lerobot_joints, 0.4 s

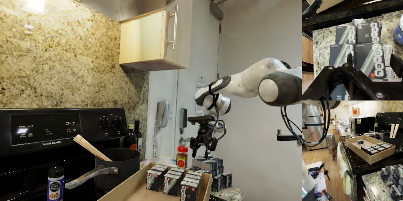R joints -34 39 -18 -74 36 83 58, 518 -361 68, 5 60 -80, 93 -32 -18, 64. Camera 330 532 325, 46 -89 0, -89 -46 5
{"j1.pos": -33.6, "j2.pos": 39.3, "j3.pos": -18.2, "j4.pos": -73.7, "j5.pos": 36.2, "j6.pos": 83.4, "j7.pos": 57.8, "grip.pos": 72}

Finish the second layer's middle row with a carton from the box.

{"j1.pos": -32.7, "j2.pos": 36.2, "j3.pos": -18.3, "j4.pos": -78.7, "j5.pos": 35.4, "j6.pos": 85.6, "j7.pos": 57.2, "grip.pos": 72}
